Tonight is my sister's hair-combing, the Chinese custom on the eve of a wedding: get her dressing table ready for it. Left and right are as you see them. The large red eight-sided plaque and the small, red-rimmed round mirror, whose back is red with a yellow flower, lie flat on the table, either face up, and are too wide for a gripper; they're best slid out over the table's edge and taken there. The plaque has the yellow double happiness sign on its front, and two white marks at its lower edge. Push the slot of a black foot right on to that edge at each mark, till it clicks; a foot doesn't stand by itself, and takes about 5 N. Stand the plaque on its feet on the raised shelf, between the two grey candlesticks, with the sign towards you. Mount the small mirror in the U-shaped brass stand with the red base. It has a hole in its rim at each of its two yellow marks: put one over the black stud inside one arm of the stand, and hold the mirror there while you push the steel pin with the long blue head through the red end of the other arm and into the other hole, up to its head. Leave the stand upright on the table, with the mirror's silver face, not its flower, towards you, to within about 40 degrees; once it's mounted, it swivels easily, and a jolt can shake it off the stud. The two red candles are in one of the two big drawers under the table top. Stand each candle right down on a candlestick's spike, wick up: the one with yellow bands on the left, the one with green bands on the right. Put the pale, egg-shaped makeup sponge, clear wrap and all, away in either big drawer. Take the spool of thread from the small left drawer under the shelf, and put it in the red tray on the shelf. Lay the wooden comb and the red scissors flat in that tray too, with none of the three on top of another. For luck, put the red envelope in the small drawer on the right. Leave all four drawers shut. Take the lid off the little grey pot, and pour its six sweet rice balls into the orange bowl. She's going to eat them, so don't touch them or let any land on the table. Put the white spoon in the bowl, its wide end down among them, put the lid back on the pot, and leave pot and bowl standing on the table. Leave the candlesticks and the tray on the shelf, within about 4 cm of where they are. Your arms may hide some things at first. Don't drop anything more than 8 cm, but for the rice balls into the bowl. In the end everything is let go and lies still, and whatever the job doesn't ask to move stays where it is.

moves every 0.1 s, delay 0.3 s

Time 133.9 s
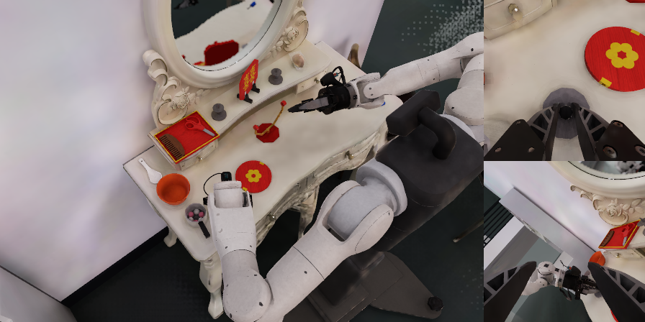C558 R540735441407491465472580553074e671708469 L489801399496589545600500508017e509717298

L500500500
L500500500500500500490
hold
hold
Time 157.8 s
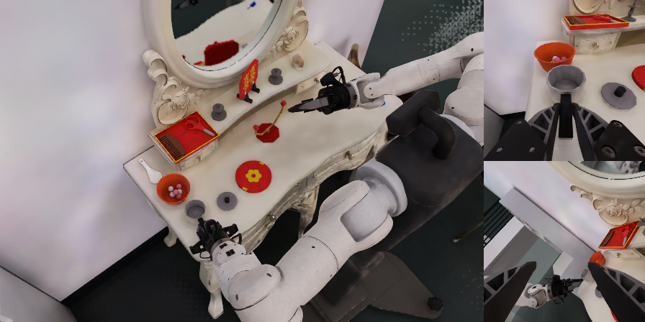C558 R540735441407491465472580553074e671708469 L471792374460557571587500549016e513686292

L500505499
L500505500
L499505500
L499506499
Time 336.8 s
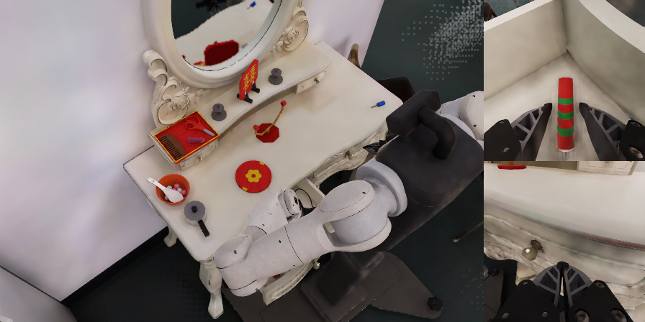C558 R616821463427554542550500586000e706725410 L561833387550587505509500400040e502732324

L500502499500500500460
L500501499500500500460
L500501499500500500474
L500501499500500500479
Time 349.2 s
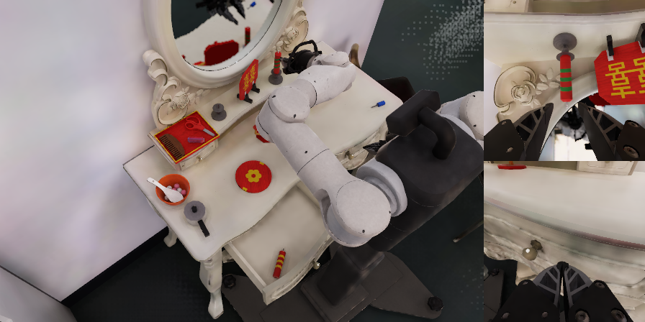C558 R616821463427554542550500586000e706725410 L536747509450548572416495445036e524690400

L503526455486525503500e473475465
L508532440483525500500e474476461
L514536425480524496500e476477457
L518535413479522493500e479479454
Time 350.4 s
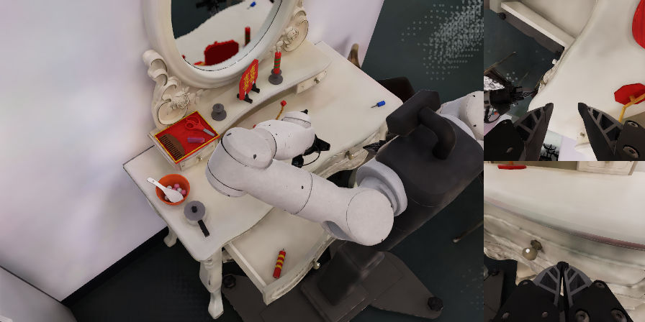C558 R616821463427554542550500586000e706725410 L558772430532587538409518536036e500669354

L506499489498502498500e500500495
L501500498
hold
hold
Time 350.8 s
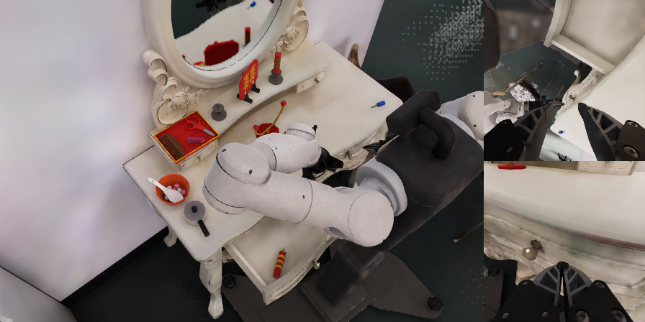C558 R616821463427554542550500586000e706725410 L568770413546585525415533541036e499668346

hold
L491512495497499501500e498504500
L466543478490498506500e494514502
L438579449481497512500e489526503
L424599415474497516500e488533502
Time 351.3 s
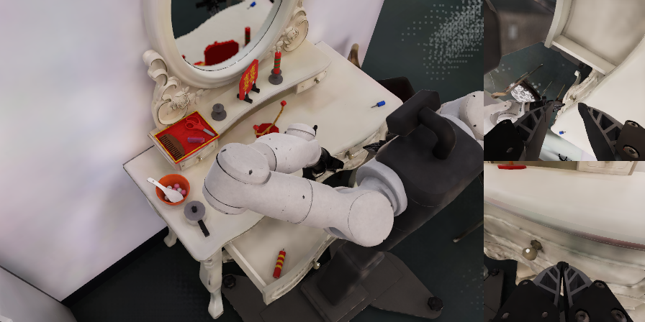C558 R616821463427554542550500586000e706725410 L567771412545586525415533541036e498669346

L424595388470500517500e489535501
L437573385471503514500e492530499
L460542418481503509500e495520499
L484516464492501503500e498508499
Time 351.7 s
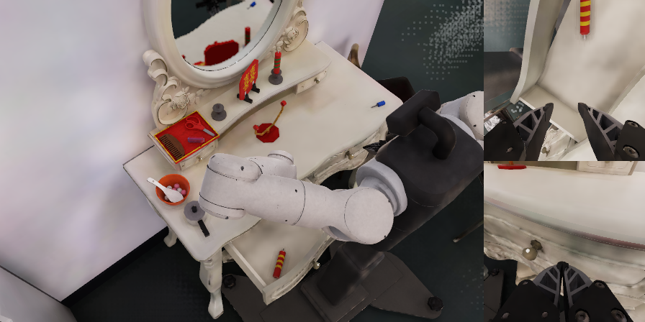C558 R616821463427554542550500586000e706725410 L543802386528596499409527531036e495678347

L496503492
hold
hold
hold
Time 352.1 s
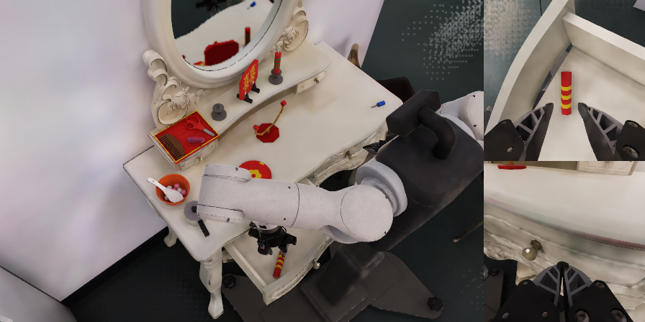C558 R616821463427554542550500586000e706725410 L530817360518596477407524528036e493686347

L500506498
L501512496
L502514496
L501512497
L501511498
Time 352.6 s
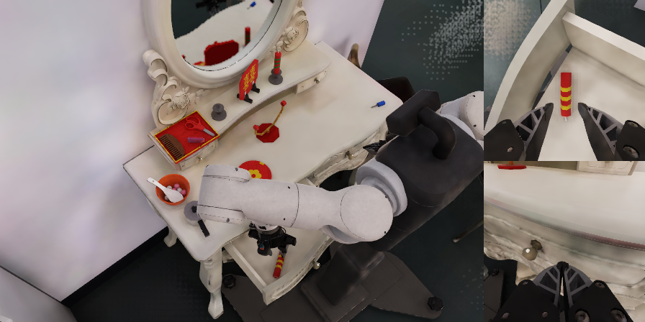C558 R616821463427554542550500586000e706725410 L530819359518595476407525528036e493687347

L501510498
L501507499
L501507499
L501508500
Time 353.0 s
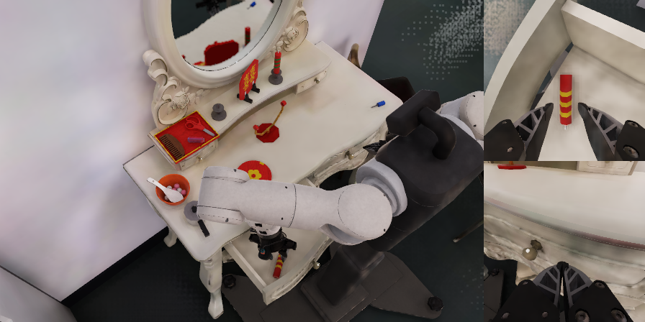C558 R616821463427554542550500586000e706725410 L530824357518595476407525528036e492691348

L501507499
L501506499
L501506499
L500506500
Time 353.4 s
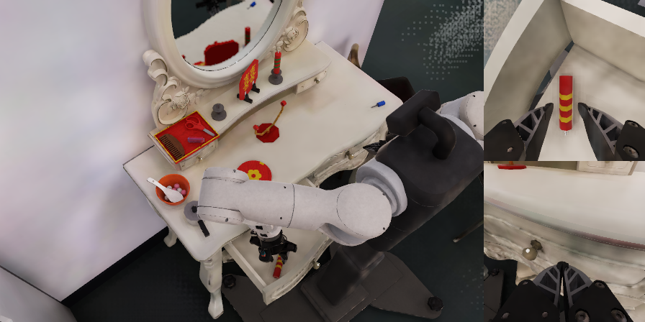C558 R616821463427554542550500586000e706725410 L531826357518595476407525528036e492694349

L500505500
L501505500
L501505500
L501505500
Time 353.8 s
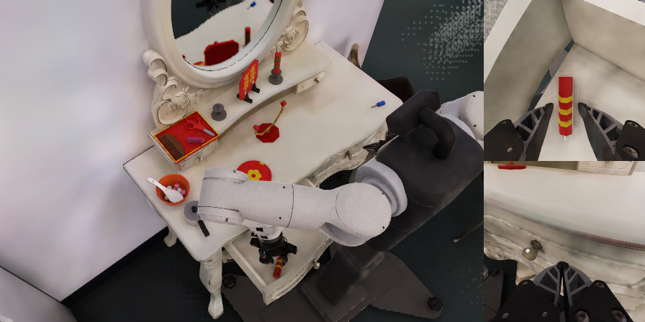C558 R616821463427554542550500586000e706725410 L531829356518595476407525528036e492696350

L500505500
L501505500
L501505500
L501505499
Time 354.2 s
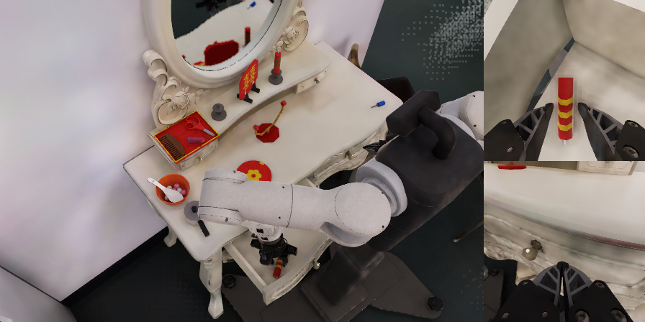C558 R616821463427554542550500586000e706725410 L532830356518595476407525528036e492697351

L500505500
L500504500
L500502501500501500464
L500500501500501500464
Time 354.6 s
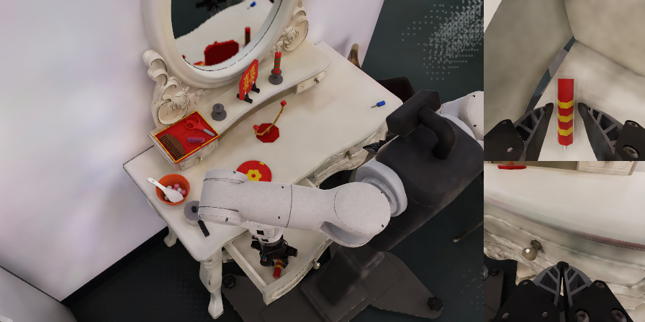C558 R616821463427554542550500586000e706725410 L532832355518595476407525528036e492699351

L500500501501501500477
L501500501500500500478
L501500500500500500478
hold
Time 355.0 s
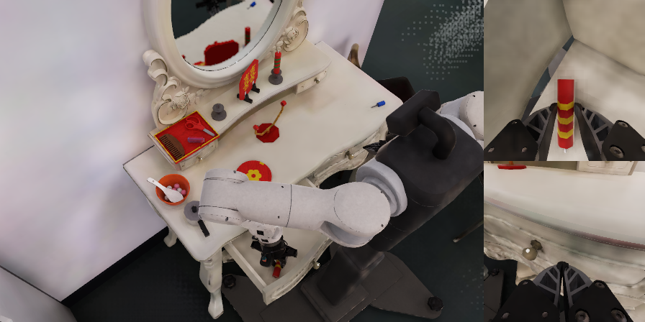C558 R616821463427554542550500586000e706725410 L532833355518595476407525528023e492700352

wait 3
L497478505
L493457511
L494469511
L499490503
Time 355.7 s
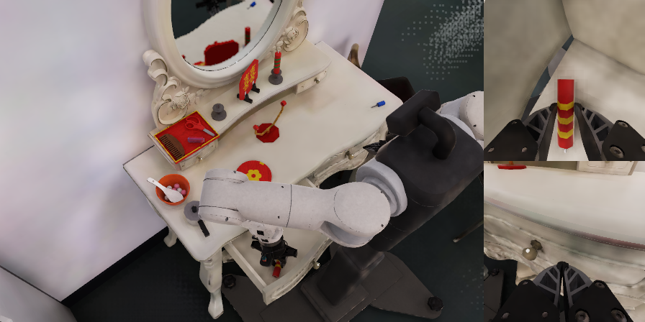C558 R616821463427554542550500586000e706725410 L532832355518595476408525529023e492698351

L501499499
hold
hold
L501495505502497501490e500497493
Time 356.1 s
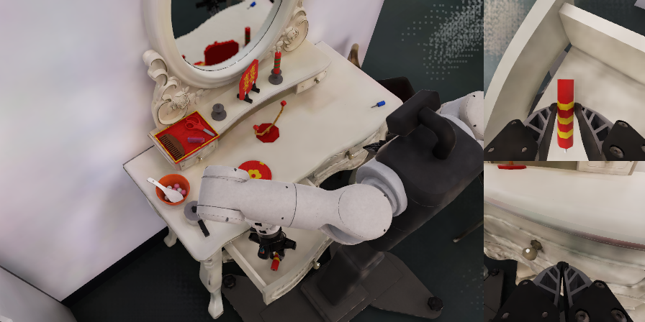C558 R616821463427554542550500586000e706725410 L530822358518595476408524529023e492690348

L503483517506490502490e500489477
L508468531510483502490e502483459
L514456541514480501490e506484447
L520452544515481500490e509490445
L521456537513486499490e510498453
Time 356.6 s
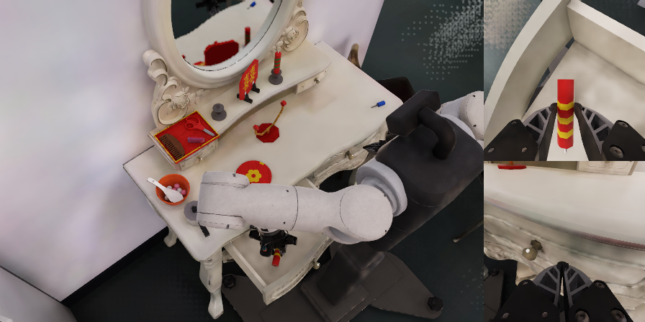C558 R616821463427554542550500586000e706725410 L531818362518597483404521521023e493688342

L516469525509492499490e507501470
L507486511505497499490e503500487
L502497503
hold
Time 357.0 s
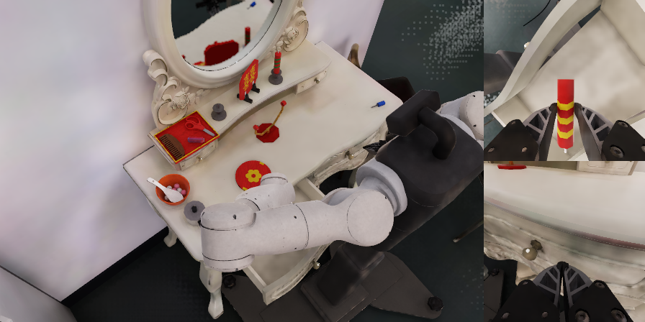C558 R616821463427554542550500586000e706725410 L537801377519598505402519501023e496684323

hold
hold
L497499508502499501490e499500502
L489495531509496504490e499502503
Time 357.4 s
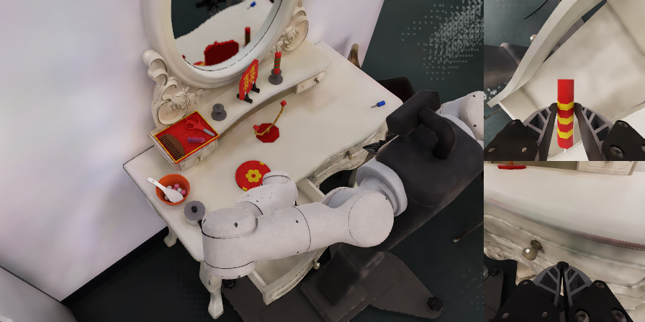C558 R616821463427554542550500586000e706725410 L538799379519598508402519500023e496684320

L477488558518492508490e498505504
L468478579525487509490e497508505
L461465588529483509490e497510505
L456454586530481509490e497511504
L456447576529480507490e497511504
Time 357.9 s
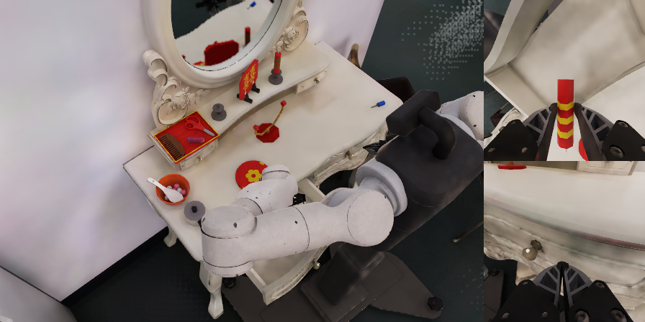C558 R616821463427554542550500586000e706725410 L534796392512597523401514496023e496685322

L459447560526480504490e498509504
L466455542520484503490e498507503
L479472523511490501490e499505502
L491490508504496500490e499503500
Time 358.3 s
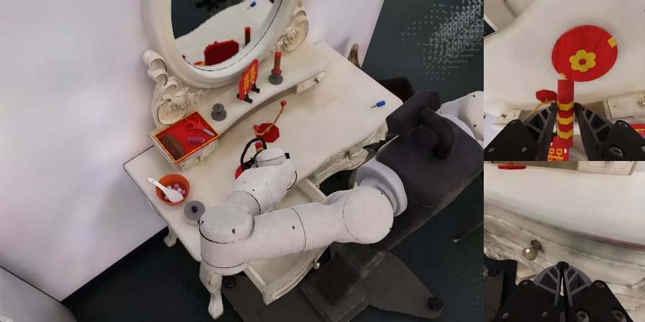C558 R616821463427554542550500586000e706725410 L514775430487575564405508471023e494689324

L497498501
hold
hold
hold
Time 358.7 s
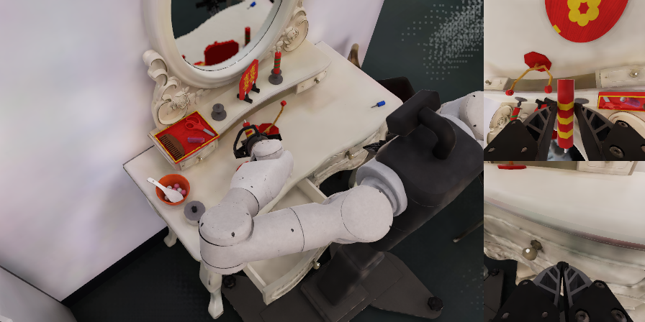C558 R616821463427554542550500586000e706725410 L507766438477565572408511461023e494691325

L487498508502497504490e498501508
L461492528507492514490e494504527
L440483551514488523490e492511550
L441475565520485524490e495522564
L459474565524484518490e501532566
L480481552523486511490e506535556
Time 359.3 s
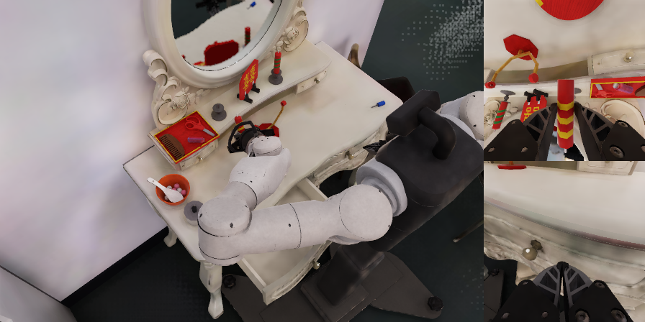C558 R616821463427554542550500586000e706725410 L497762446463555575411502455023e493693332

L492492531515491505490e507527535
L497499512505496501490e504512513
L497500502
hold
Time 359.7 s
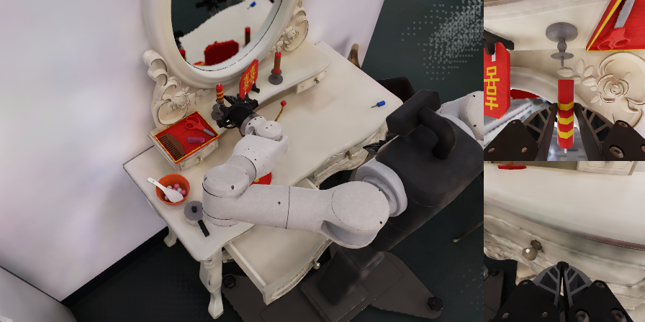C558 R616821463427554542550500586000e706725410 L483753469439520577422499438023e493703355

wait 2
L499502501
L499504502
L499504503
L499504503
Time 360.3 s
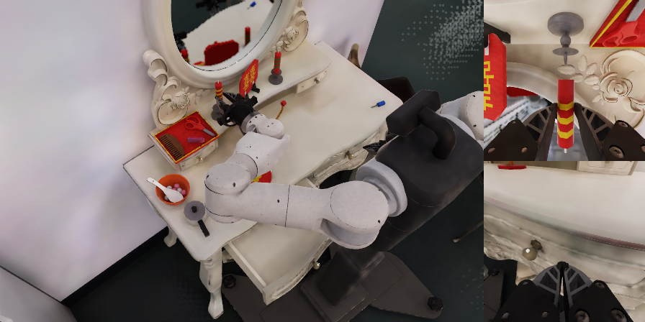C558 R616821463427554542550500586000e706725410 L482752471437517575423500436023e493706358

L499504503
L499504503
L499504502
L499504502
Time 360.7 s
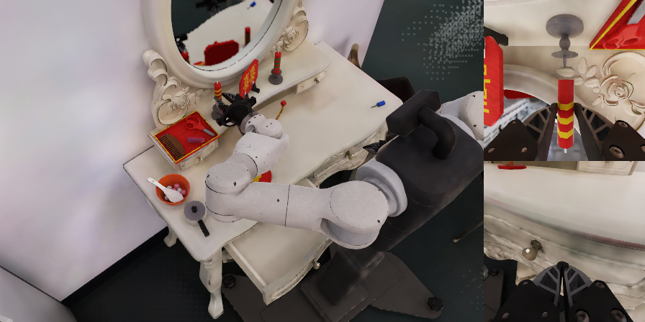C558 R616821463427554542550500586000e706725410 L481754472437518575423500436023e494707358

L500505502
L500505502
L500505501
L500504501
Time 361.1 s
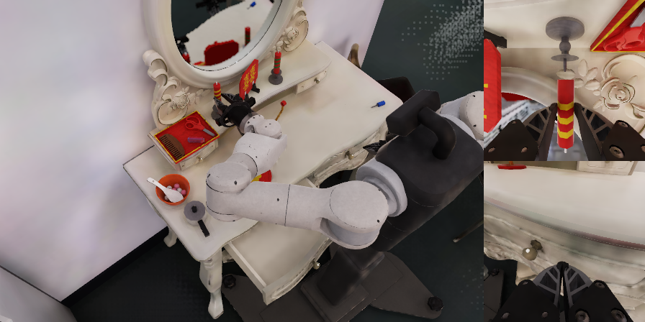C558 R616821463427554542550500586000e706725410 L480755473437518575423500436023e494707359

L501505501
L501505501
L501505500
L501505501
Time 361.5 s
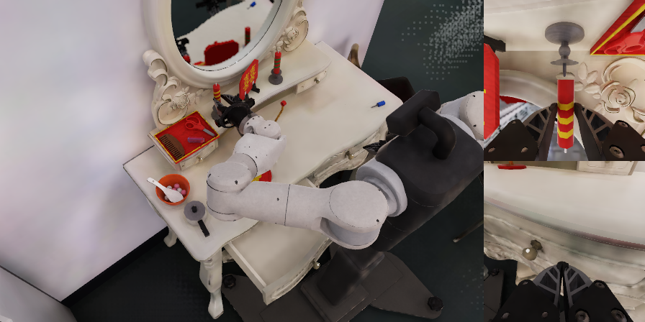C558 R616821463427554542550500586000e706725410 L480757473437518575424500436023e494708360

L501506501
L501506500
L501505500
L501505500
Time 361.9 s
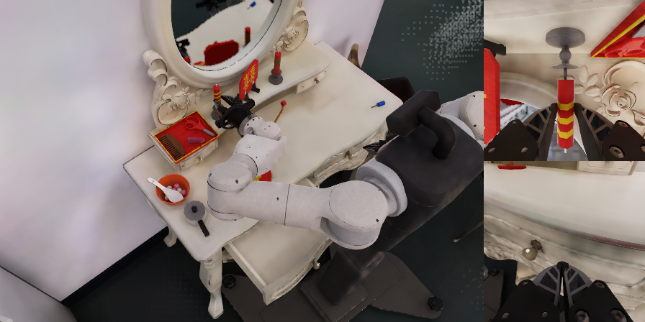C558 R616821463427554542550500586000e706725410 L480759473437518575424500436023e494709360

L501505500
L501505501
L501504501
L501505500
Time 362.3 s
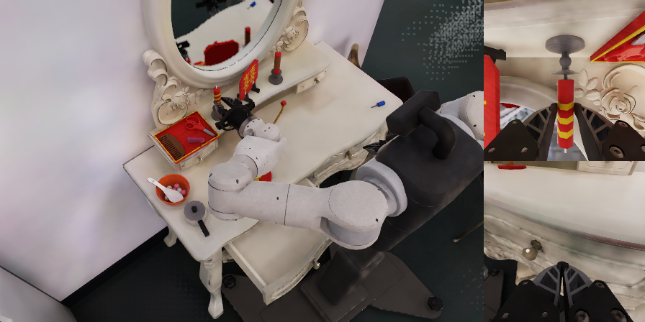C558 R616821463427554542550500586000e706725410 L480761473437518575424500436023e495710361

L501505500
L501506500
L501504500
L501506500
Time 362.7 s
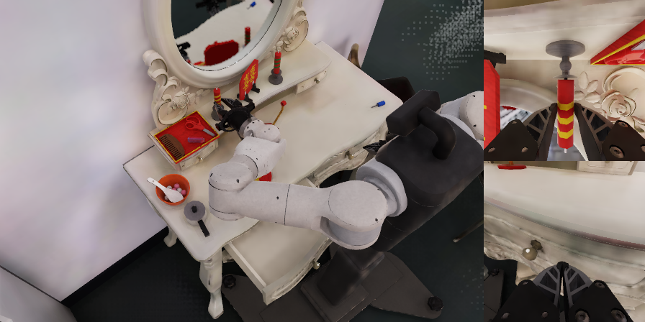C558 R616821463427554542550500586000e706725410 L480762473437518575424500436023e495711361

L501508500
L501510499
L500500500500500500490
hold
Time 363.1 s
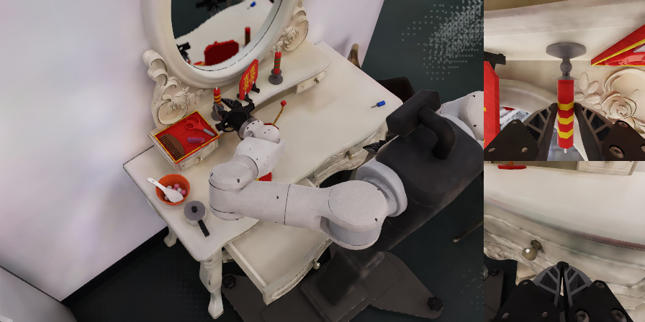C558 R616821463427554542550500586000e706725410 L480763473437516576423500436023e495711362

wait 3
L500501500500500500523
L500501500500500500523
L500501500500500500519
hold
